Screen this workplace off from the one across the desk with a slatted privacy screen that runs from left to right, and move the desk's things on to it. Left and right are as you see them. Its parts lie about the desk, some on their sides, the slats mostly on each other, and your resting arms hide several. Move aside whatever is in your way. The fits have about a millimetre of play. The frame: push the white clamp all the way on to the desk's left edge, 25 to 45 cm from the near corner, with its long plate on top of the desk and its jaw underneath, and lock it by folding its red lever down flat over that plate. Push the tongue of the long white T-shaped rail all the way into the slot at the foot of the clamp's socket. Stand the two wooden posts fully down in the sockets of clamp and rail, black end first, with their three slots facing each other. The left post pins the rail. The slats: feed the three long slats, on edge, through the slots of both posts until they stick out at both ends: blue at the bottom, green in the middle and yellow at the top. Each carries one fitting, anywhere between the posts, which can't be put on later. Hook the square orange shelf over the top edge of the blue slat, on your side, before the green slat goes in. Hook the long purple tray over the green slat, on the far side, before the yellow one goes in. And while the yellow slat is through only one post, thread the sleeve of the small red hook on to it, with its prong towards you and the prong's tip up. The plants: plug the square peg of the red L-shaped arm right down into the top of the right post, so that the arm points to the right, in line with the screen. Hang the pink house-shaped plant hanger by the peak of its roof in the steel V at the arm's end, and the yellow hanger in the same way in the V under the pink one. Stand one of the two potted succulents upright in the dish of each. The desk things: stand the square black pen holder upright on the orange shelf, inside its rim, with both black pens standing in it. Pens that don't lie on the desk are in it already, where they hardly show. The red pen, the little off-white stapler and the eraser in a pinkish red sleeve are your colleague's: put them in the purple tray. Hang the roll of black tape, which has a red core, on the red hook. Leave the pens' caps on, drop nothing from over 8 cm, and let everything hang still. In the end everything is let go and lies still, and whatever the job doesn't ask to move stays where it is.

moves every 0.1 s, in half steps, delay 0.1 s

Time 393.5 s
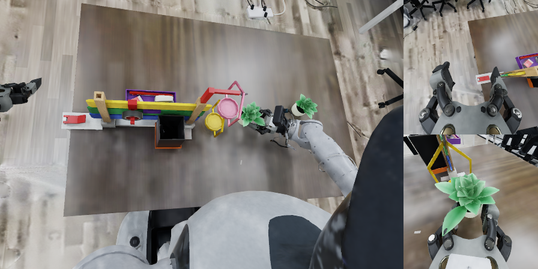C569 R598698321407528525526498597053e670641238 L428653319510557581599499488086e427600189

R479496487500486502490e500486528
R484498497
R484498501
R480498497
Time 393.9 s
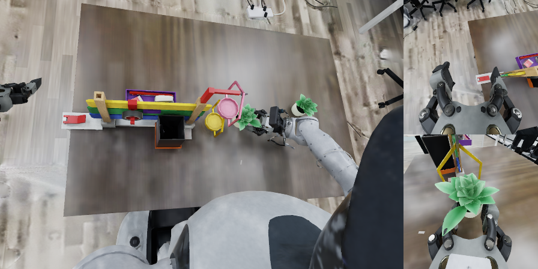C569 R594697320406527520520498598053e670640242 L428653319510557581599499488086e427600189

R480498497
R482500497e503488514
R482500497e503486518
R488500497
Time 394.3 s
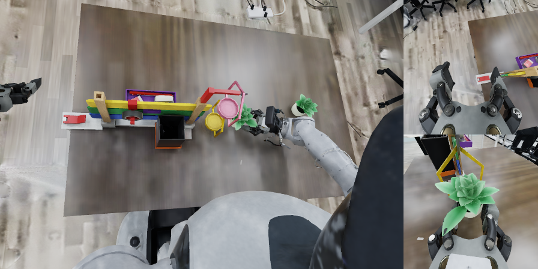C569 R591697319406527520520498598053e670639242 L428653319510557581599499488086e427600189

R490498499
R494498498
R496498500
hold
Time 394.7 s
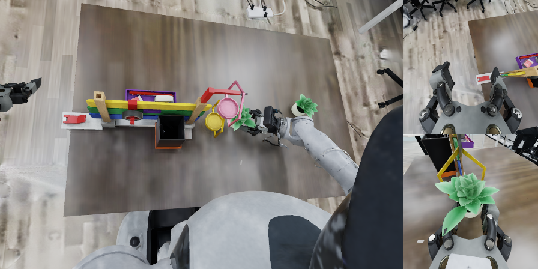C569 R589697319406527519520498598053e670639243 L428653319510557581599499488086e427600189

hold
R484500499
R466498498500498500490
R448496496
R442496496
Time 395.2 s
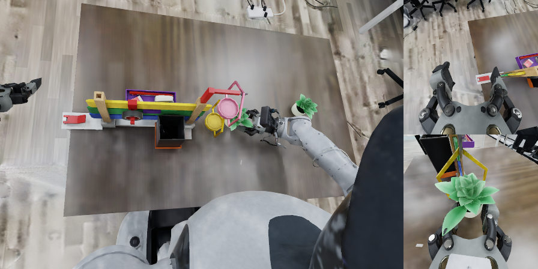C569 R584697319406528519519498598053e669639244 L428653319510557581599499488086e427600189

R462496497
R466496494
R466500496
R462498495
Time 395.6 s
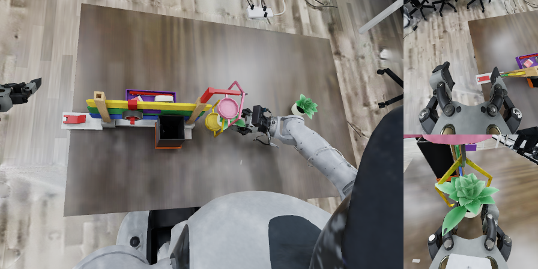C569 R576697319406528519519498598053e667641245 L428653319510557581599499488086e427600189

R476500496
R480502497e497498510
R480504497e497496512
R482502497
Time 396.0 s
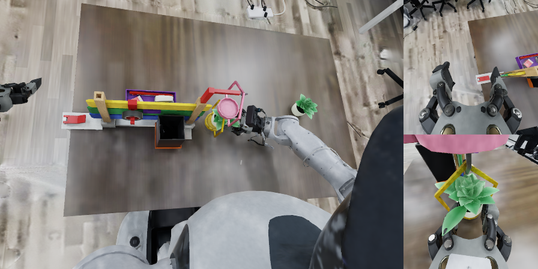C569 R572698318406527519519498598052e665642246 L428653319510557581599499488086e427600189

R484502499
R490502499
R494506500
R498512500
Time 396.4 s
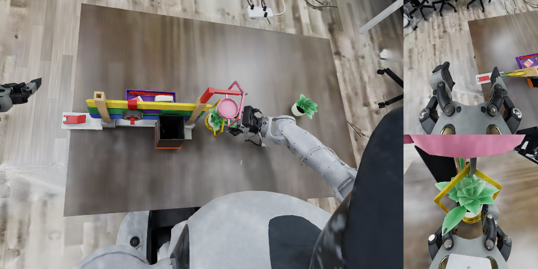C569 R570698318406527519519498598052e665643247 L428653319510557581599499488086e427600189

R498512500
R498506500
hold
hold
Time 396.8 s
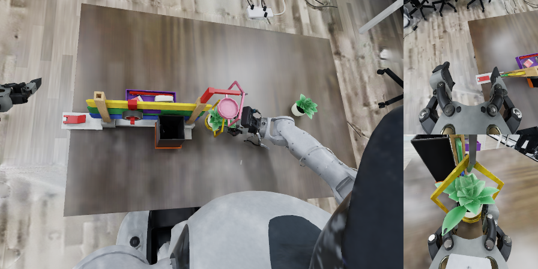C569 R570700318406527519519498598052e664643247 L428653319510557581599499488086e427600189

hold
R500500500500500502514
hold
hold
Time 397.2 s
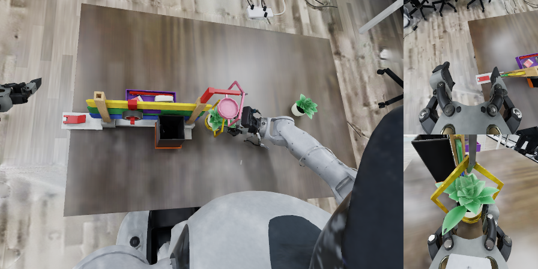C569 R570700318405526519519498598064e664643247 L428653319510557581599499488086e427600189

R500502498500500500492
R500502498500500500490
R500502498500500498493
hold
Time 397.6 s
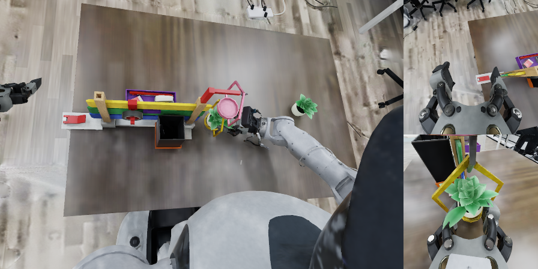C569 R570700318405527519519498598056e664643247 L428653319510557581599499488086e427600189

hold
hold
hold
R502502500500500500518
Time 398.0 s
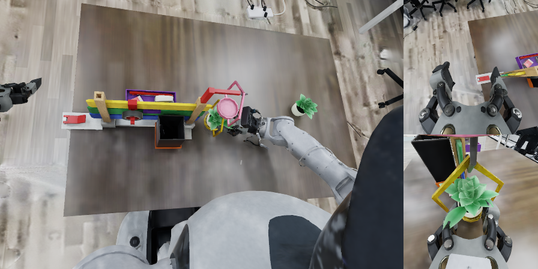C569 R570700318406527519519498598058e664643247 L428653319510557581599499488086e427600189

R500502500500500500518
R500500500500500500512
hold
hold
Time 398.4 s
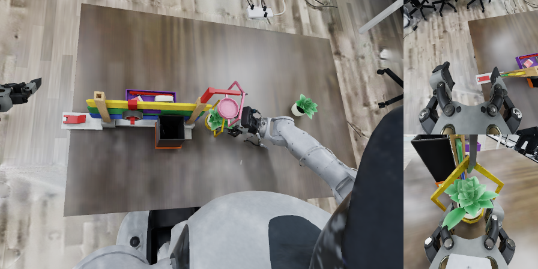C569 R570700318406527519519498598073e664643247 L428653319510557581599499488086e427600189

hold
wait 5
R524494496
R547488491
R568482493498504500500
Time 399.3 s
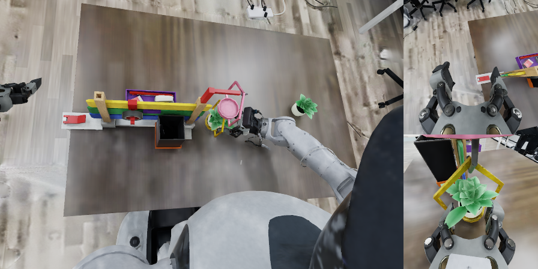C569 R576698317405527519519498598073e667640245 L428653319510557581599499488086e427600189

R574478495498506500500
R576478497498508502500
R548486499
R550494503496508500517
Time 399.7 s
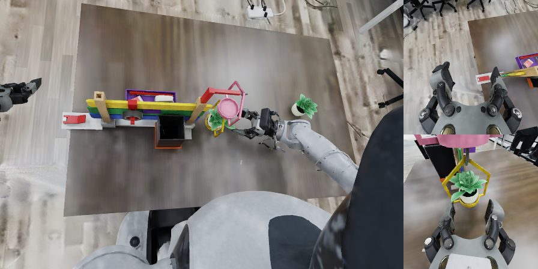C569 R588695317406526523524500597076e673635241 L428653319510557581599499488086e427600189

R561490506496514502517
R579494509496518502511
R552496502496512502500
R555502506496514500500
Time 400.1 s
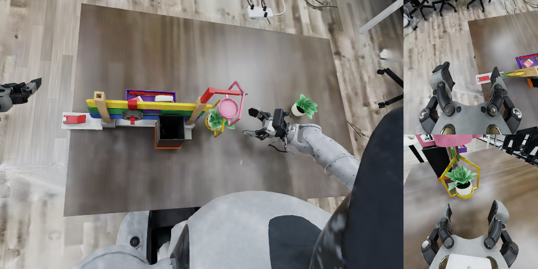C569 R599693318408525531533503594090e677631237 L428653319510557581599499488086e427600189

R565502510496520502500
R579504509496524502500
R556506504498516500500e510492477
R556508504498516500500e508494475
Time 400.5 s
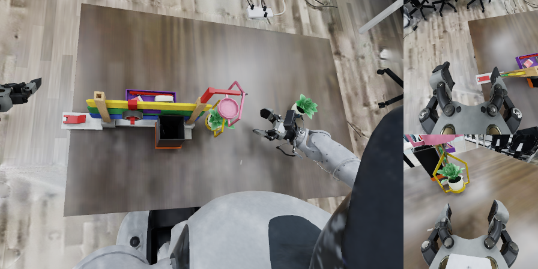C569 R612694320413524543546506589090e680627233 L428653319510557581599499488086e427600189

R565508506496522502500
R577512505496524500500
R554508502498516498500
R554508504498516498500
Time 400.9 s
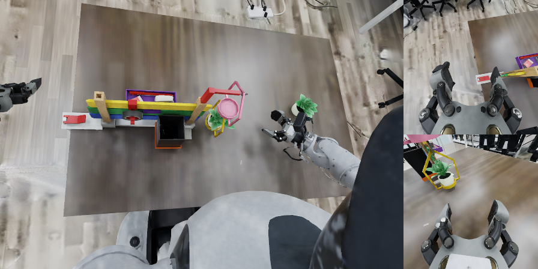C569 R624695321420525554558508581090e682625230 L428653319510557581599499488086e427600189

R565508506498522500500
R579512505498524498500
R552510500498516498500e503498482
R552510502500516498500e501502482
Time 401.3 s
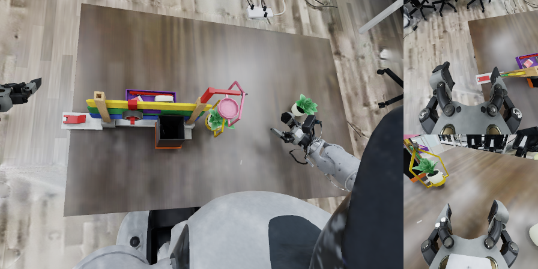C569 R635697322428526564568508573090e683623228 L428653319510557581599499488086e427600189

R564512504500522500500
R576516503500524498500
R552510502500516496500
R552508504502516496500
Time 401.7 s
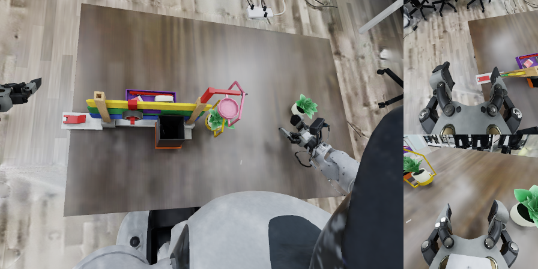C569 R648699323439526574578507562090e683622225 L428653319510557581599499488086e427600189

R565508508502520496500
R577512507502524496500
R552508504502516498500e497508486
R551510508502514496500e495516484
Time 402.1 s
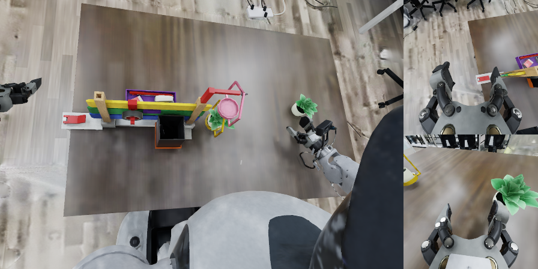C569 R659700324449526582585505552090e683622224 L428653319510557581599499488086e427600189

R561514514502520496500
R567516515502522494500
R547512511502516496500
R531512520502510498500
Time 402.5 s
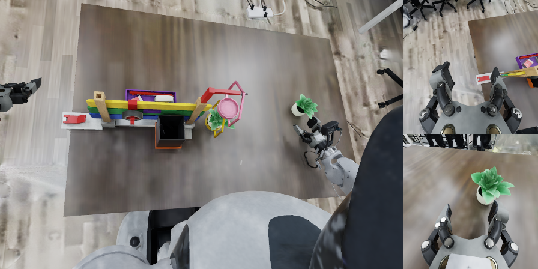C569 R671704327461527588591501540090e682626223 L428653319510557581599499488086e427600189

R522514529502508498500
R518512531502508498500
R512508525502506500500
R509506519502504500500e486526501
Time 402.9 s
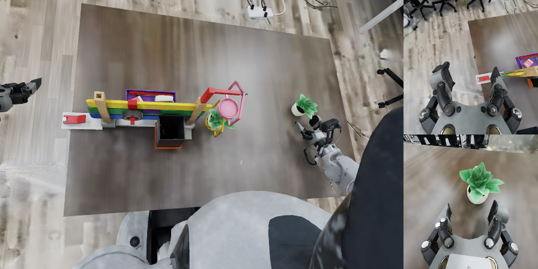C569 R674706332465527590593499537090e679631224 L428653319510557581599499488086e427600189

R509506515502504500500e488524499
R509506513
R507506512502504500500
R507504514
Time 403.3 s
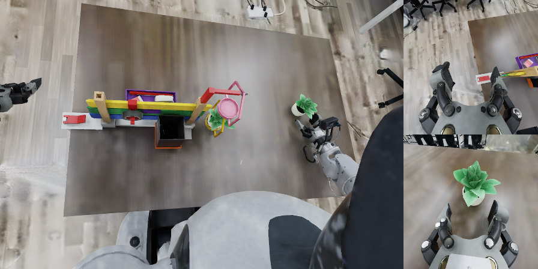C569 R676707334467527591594499534090e678634225 L428653319510557581599499488086e427600189

R507506514500504498500
R505502510
R500500504
hold
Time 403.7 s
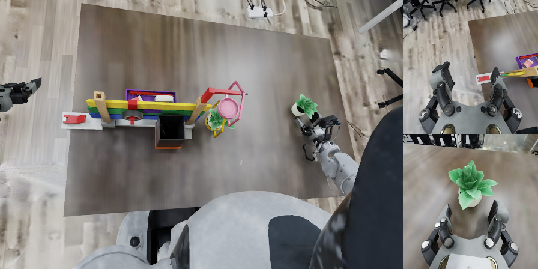C569 R676708335469527591594498533090e677635226 L428653319510557581599499488086e427600189

hold
R491504519
R483510537
R479510542
R483510539
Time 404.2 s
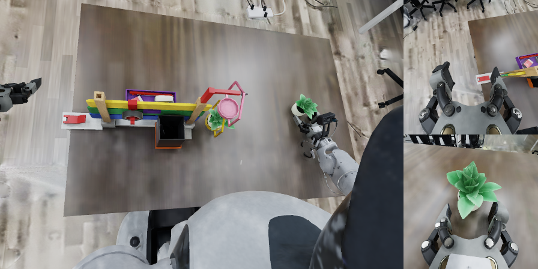C569 R674709340469527591594498533090e675638228 L428653319510557581599499488086e427600189

R492506525
R495502514
R498502506500500500460
R498502502500498502460
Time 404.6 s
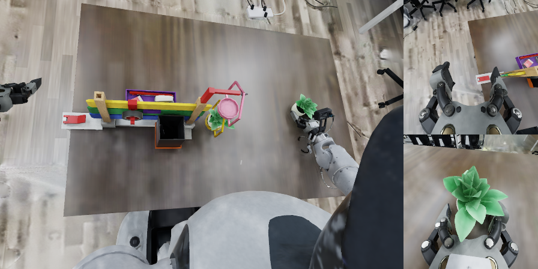C569 R673710344469527591594498533070e672641231 L428653319510557581599499488086e427600189

R498502500500498500460
R500502500500500500460
R498502498500500500460
R498502498500500500460
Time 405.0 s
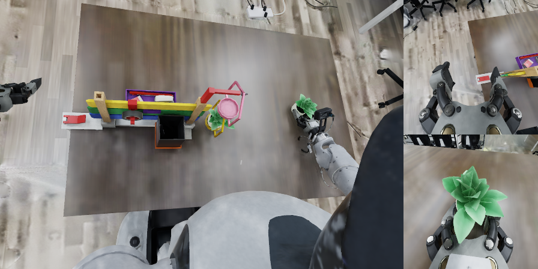C569 R673710344469527591594498533061e672640231 L428653319510557581599499488086e427600189

R498488498
R498472498
R502450500
R504438500
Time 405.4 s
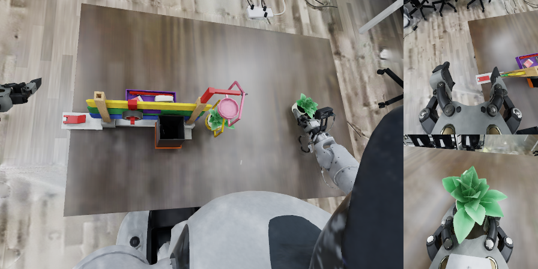C569 R672704344469527591595499533061e675637229 L428653319510557581599499488086e427600189

R502458500e517480479
R502484500e501500488
hold
hold
